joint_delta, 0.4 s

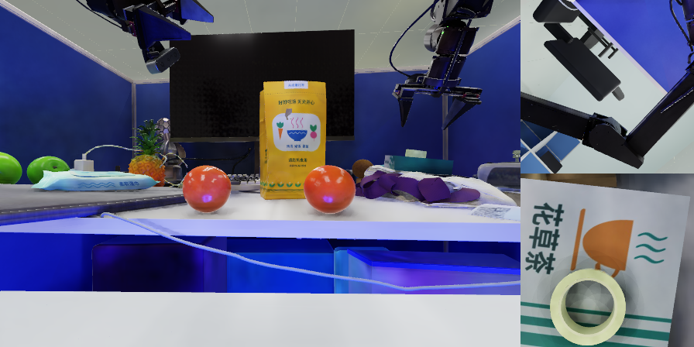R joints -15 117 115 -58 -9 -1, 498 -398 180, 51 4 -86, -14 -98 -13, 87. L joints -8 104 111 -80 68 -58, 335 96 324, -4 -94 -33, 64 -28 71, 87. Camera -72 -25 66, 100 3 -1, 3 -100 -1

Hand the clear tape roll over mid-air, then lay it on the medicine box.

R497491509477498494501 L500500500500500500501
